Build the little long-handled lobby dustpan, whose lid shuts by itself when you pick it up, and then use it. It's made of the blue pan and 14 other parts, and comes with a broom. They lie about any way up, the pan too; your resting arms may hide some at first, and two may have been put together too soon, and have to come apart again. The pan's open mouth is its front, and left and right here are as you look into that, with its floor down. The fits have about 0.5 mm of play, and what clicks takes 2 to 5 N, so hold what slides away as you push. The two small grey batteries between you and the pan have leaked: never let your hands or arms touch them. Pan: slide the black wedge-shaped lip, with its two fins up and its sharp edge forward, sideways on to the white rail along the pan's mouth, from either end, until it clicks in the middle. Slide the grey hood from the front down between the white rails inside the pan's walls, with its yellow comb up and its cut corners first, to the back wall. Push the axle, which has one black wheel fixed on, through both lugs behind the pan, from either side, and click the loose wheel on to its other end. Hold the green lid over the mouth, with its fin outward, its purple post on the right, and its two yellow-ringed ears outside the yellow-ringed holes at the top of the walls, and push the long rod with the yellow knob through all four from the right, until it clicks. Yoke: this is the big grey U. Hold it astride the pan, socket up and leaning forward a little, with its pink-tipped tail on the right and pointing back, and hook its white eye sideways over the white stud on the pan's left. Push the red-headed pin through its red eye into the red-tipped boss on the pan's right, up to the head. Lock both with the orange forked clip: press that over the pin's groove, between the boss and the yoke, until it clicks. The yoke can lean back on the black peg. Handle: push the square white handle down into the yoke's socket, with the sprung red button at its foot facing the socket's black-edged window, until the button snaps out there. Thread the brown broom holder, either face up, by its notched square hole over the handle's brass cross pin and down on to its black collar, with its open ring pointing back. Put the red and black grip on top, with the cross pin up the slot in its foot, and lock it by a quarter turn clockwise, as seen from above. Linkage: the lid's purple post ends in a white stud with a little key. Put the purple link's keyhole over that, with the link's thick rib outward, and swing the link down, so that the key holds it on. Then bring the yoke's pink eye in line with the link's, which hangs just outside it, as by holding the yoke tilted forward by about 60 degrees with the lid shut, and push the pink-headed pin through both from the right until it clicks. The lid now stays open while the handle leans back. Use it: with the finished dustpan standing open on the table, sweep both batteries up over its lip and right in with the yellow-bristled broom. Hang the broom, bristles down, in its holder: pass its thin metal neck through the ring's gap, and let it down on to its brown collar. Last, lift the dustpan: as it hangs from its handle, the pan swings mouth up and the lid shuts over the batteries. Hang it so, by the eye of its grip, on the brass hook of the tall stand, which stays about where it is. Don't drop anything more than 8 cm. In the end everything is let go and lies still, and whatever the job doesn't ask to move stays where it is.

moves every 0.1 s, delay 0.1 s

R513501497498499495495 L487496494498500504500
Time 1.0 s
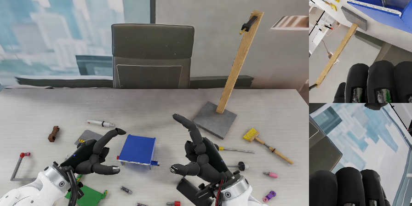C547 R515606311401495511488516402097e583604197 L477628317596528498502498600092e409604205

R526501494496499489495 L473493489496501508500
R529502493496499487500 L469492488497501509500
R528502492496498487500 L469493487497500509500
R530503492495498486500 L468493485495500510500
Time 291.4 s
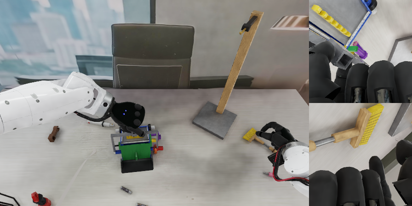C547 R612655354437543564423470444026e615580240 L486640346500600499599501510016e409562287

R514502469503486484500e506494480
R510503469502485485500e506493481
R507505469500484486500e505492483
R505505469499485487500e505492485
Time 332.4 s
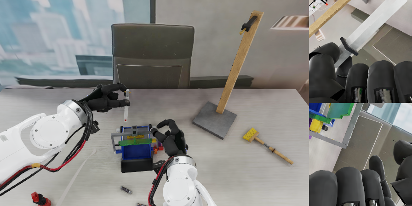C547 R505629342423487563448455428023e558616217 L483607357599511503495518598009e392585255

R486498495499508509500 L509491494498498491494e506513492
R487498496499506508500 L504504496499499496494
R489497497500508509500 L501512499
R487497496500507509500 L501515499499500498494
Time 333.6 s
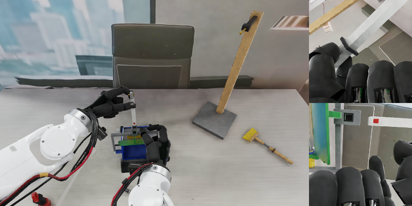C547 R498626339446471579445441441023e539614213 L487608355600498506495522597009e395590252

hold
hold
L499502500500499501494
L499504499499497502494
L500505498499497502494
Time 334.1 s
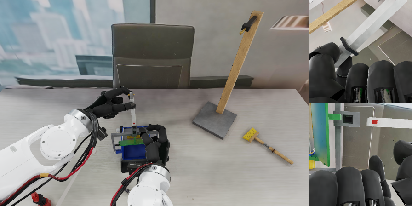C547 R497626339446471579445441441023e538614213 L486609355600498507493522597009e395590252

L500505498499497502494
L499503499
hold
hold
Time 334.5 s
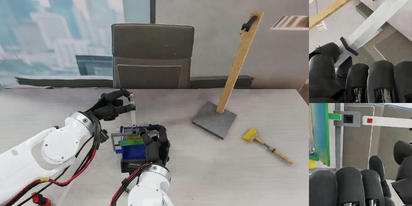C547 R498626339446471579445441441023e538614213 L487610355599500511489523597009e395591251

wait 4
L500502500
L499503499501501499494
L500504499
L500506499
L501505499
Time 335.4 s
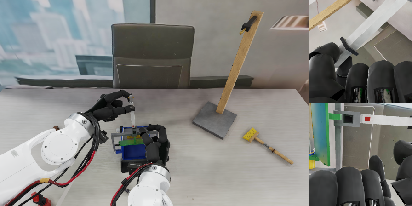C547 R498626339446471579445441441023e538614213 L486611354599500510490522597009e395591251

L501505499
L500504499
L500502500
hold
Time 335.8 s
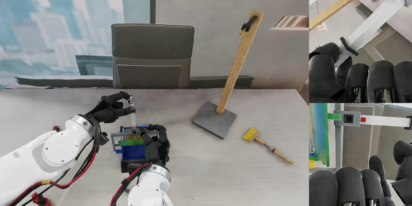C547 R498626339446471579445441441023e538614213 L486612354599500510490522597009e395591251

hold
hold
hold
hold
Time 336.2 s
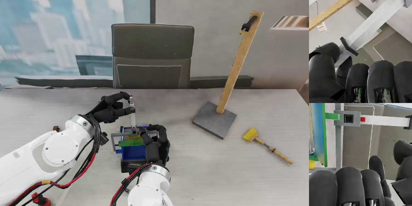C547 R498626339446471579445441441023e538614213 L486613354599500510490522597009e395591251

L500502499
L500504499
L500506499
L500506499
L500508498
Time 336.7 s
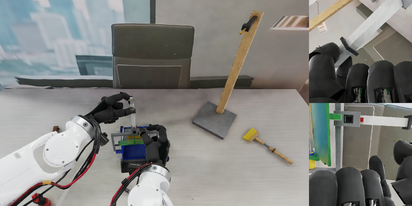C547 R498626339446471579445441441023e538614213 L486613354600499510491521597009e395591251

L500508498
L500506498
L500504499
hold
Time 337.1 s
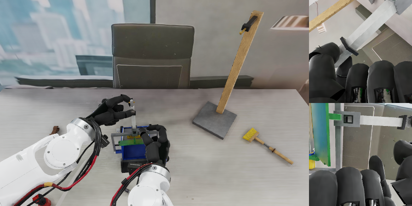C547 R498626339446471579445441441023e538614213 L486615353600499510490522597009e396592251

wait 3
L500503499
L500504499
L500505499
L500504500
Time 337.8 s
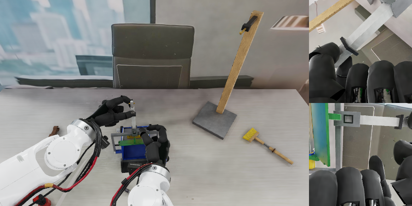C547 R498626339446471579445441441023e538614213 L486617353600500510490522597009e396592250

L500504499
L500504499
L500503500
L500503500
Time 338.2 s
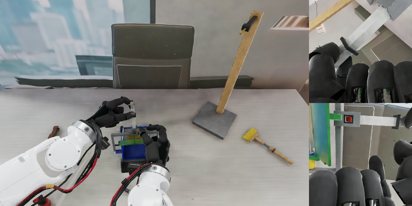C547 R498626339446471579445441441023e538614213 L486617353599499510490521597009e396593250

L500503499
L500503499
L500503499
L500502499
L500502499
L500502499
L500502499
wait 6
L500503499
L500503499
L500503499
L499503499
L499503499
L500503499
L500503499
L500503499
L500503499
L500503499
L499503499
L499503499
L500503499
L500503499
L500503499
L500502500
L500501500
L499502500500500500514
L498504500500500500508
L498504500500500500515
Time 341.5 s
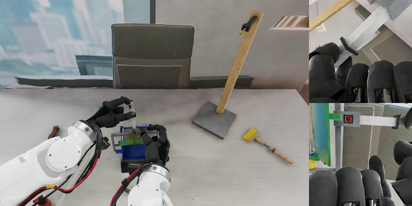C547 R498626339446471579445441441023e538614213 L486619353599500510490522597011e396593250

L500496501501501499510
L501494501501500499505
L500493502
L500493502
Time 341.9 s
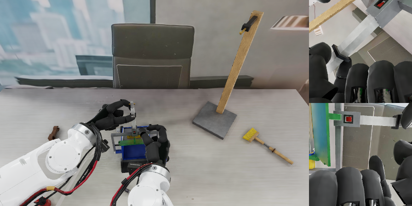C547 R498626339446471579445441441023e538614213 L486621352600500510490523597021e396593250

L500493502
L494487502
L489483501
L477483501500498502500
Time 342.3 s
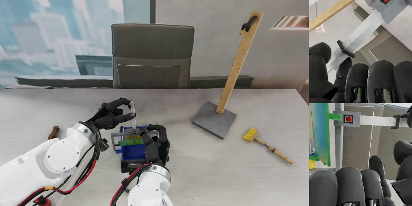C547 R498626339446471579445441441023e538614213 L485618352599499510490522597021e395592249

L469484500499497503500
L474488500499497502500
L474500502497493505500
L470510504495488509500
